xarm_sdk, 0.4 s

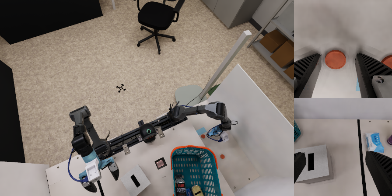R 210 -274 491, 78 4 -62, 4 -100 -1, 93. L 217 553 13, -1 -2 -100, 0 -100 2, 52. Camera 247 -72 1352, -38 18 -91, 43 90 0
right.set_servo_cartesian([209.7, -274.0, 490.8, -179.3, -51.5, 1.7])
right.set_gripper_position(850)
left.set_servo_cartesian([216.7, 552.7, 12.8, 178.8, 0.7, 0.2])
left.set_gripper_position(477)

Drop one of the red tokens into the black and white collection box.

right.set_servo_cartesian([209.8, -274.2, 490.9, -179.3, -51.5, 1.7])
left.set_servo_cartesian([216.8, 553.4, 11.7, 179.0, 0.7, -0.2])
left.set_gripper_position(288)
